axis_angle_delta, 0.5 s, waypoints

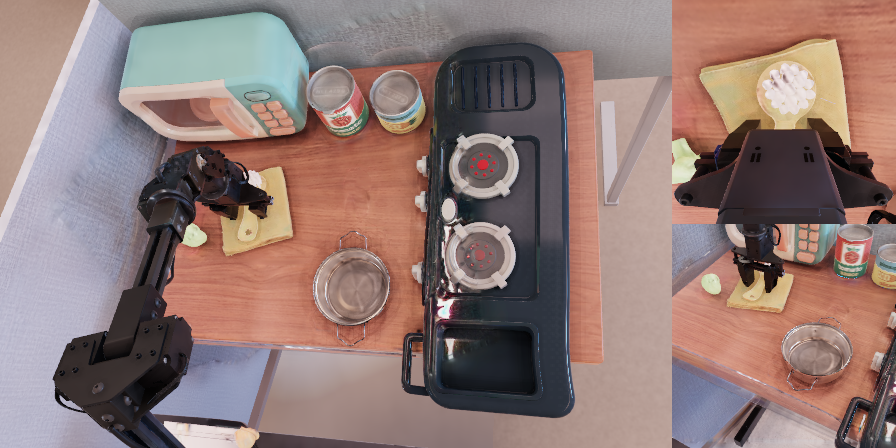R 371 98 27, 1 1 -100, 1 -100 -1, 35. Camera 148 -258 741, 26 29 -92, 8 -96 -28

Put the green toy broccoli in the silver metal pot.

position: -1.4 2.7 3.8; rotation: -0.07 0.08 0.99 3.9; gripper: 3.6
